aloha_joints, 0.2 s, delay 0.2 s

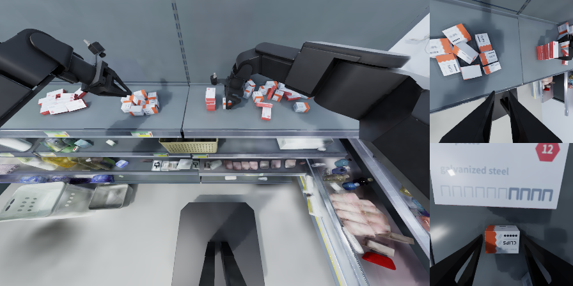R joints -76 12 86 -45 -64 56 57, 671 -38 22, 0 27 -96, 100 1 1, 68. L joints 49 -62 -42 98 94 21 -73, 578 331 139, 32 -42 -85, -14 -91 39, 24. Torso joints 17. Base. Camera 216 24 409, 51 0 -86, 0 -100 0
[0.860, -1.089, -0.738, 1.712, 1.639, 0.366, -1.269, 0.24, -1.318, 0.214, 1.505, -0.782, -1.123, 0.981, 0.988, 0.68, 0.017, 0.000, 0.000, 0.000]

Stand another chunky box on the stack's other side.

[0.860, -1.089, -0.738, 1.712, 1.639, 0.366, -1.269, 0.24, -1.323, 0.214, 1.502, -0.791, -1.185, 0.981, 1.053, 0.70, 0.017, 0.000, 0.000, 0.000]
